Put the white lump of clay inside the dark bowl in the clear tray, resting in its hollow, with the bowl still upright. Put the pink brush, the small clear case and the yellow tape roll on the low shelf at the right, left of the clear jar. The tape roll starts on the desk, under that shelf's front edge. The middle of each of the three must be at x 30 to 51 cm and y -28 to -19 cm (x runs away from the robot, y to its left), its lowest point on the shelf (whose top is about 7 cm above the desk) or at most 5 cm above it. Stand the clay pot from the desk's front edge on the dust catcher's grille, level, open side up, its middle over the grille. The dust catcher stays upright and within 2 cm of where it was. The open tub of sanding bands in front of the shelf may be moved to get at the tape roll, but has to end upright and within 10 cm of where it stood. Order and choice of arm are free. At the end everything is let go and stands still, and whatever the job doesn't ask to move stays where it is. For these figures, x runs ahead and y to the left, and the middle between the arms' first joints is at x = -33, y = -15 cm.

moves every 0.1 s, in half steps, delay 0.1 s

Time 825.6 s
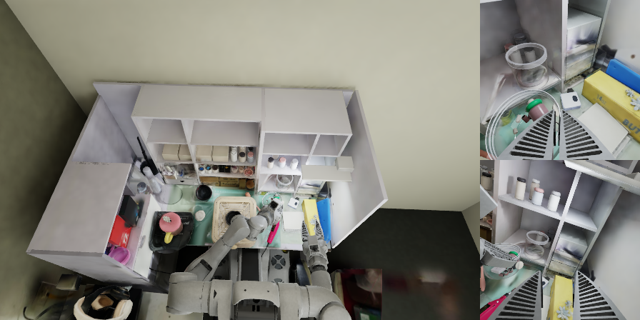C558 R585812361507538592595470505047e552773200 L557840394546566559578500438006e449806309

L407474520502494500495
L381492526502492500495
L369500526502492502495
L375502518500492500495e387466477
L387500515500494500495e389456479
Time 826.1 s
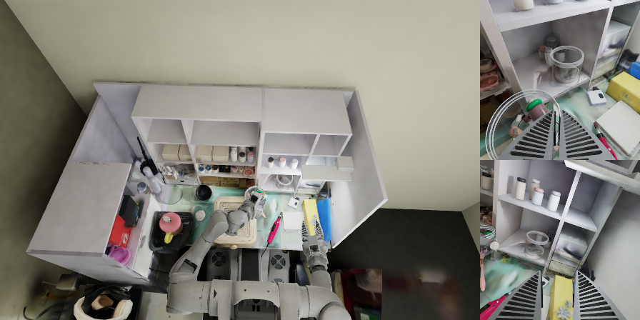C558 R585812361507538592595470505047e552773200 L532834399544566561582500442006e433803307

L387500523502492502495
L421500514
L450500504e442460491
L476496503e462470502
L488494505
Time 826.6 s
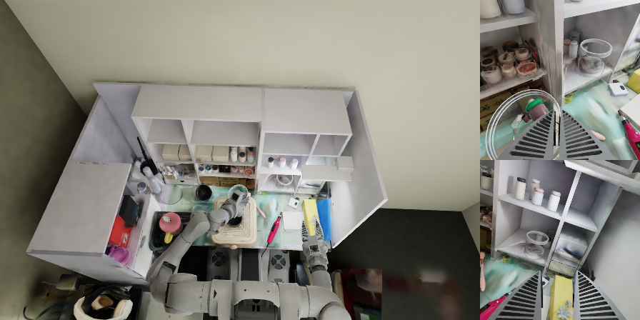C558 R585812361507538592595470505047e552773200 L511835402541566563584500445006e414794302

L502494500
L504492500
L506492500
L506494500
L502494502
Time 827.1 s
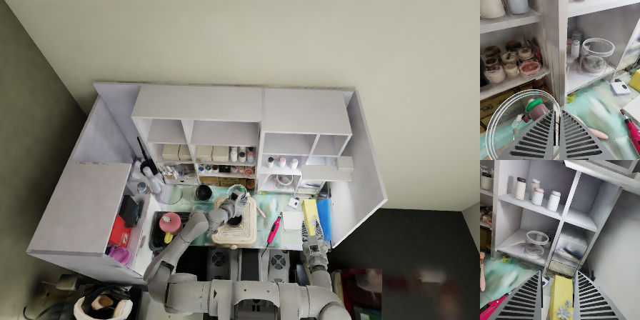C558 R585812361507538592595470505047e552774200 L511835403541566563584500445006e412793302

hold
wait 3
R496504504502500502500e502504502
R487518521504502510500e507522512
R470534543507504518500e511550530
R449550568507504526500e518574547
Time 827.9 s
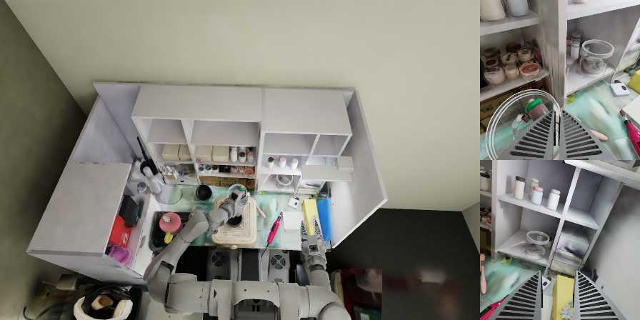C558 R584815363506537593597474504047e553777203 L511834403541565563584500445006e412793302

R430566587505504530500e525592567
R413576600501500530500e530600585
R399582609499498528500e535600600
R391584613495496522500e537596614
R391586609491492514500e540586624
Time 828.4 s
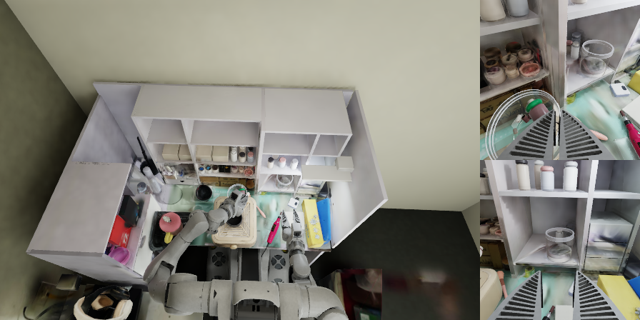C558 R563836384499538592600500501047e560797220 L511834403541565563584500445006e412793302

R403582603488490507500e540572628
R424576592488492499500e538556624
R446566581490494492500e535542616
R469552568491494488500e531528601
R486536553493496488500e522518579
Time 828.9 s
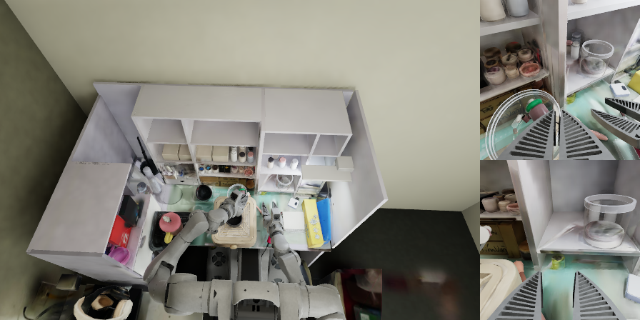C558 R542858404492549587600504507047e568812247 L511834403541565563584500445006e412793302

R496518534496498492500e512510551
R497502518e505504524
R498498508
R496498502
R496498500
